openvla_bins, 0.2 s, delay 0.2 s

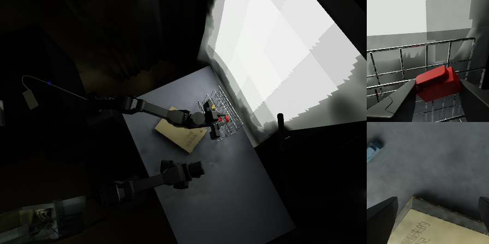R -8 213 1082, 5 -3 100, -99 -11 4, 68. L 206 -17 1090, 95 -12 28, 20 94 -26, 31. Camera 1193, -1 -27 -96

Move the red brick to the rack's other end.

128 128 128 128 128 128 205 128 128 128 128 128 128 146
